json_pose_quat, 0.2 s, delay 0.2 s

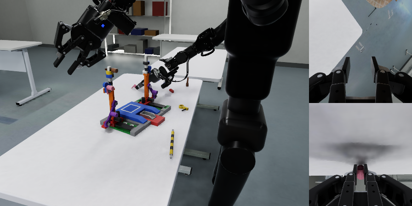R 597 -250 16, 80 -2 -61, 3 100 0, 15. L 452 472 327, 53 39 -75, 39 67 63, 37. Camera 28 912 470, 34 -85 -40, -93 -37 0
{"right": {"position": [0.597, -0.250, 0.016], "rotation": [0.444, 0.015, 0.896, -0.007], "gripper": 0.015}, "left": {"position": [0.452, 0.472, 0.327], "rotation": [0.207, 0.286, 0.891, 0.286], "gripper": 0.037}}

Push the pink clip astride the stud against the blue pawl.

{"right": {"position": [0.598, -0.248, 0.017], "rotation": [0.445, 0.014, 0.895, -0.006], "gripper": 0.000}, "left": {"gripper": 0.038}}
